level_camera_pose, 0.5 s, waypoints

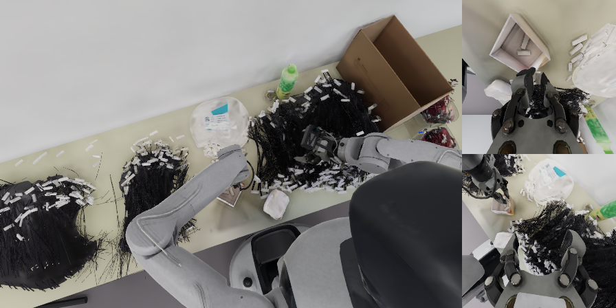R 235 921 281, -71 65 28, 37 0 93, 89. L 7 1067 197, -1 100 0, -34 -1 94, 8. Camera 1156, 0 96 26, 100 0 0
R559730320429565528537500593089 L502767299499600500466499594008

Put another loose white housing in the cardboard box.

R559730320429565528537500593090 L499780290500600500466500594003
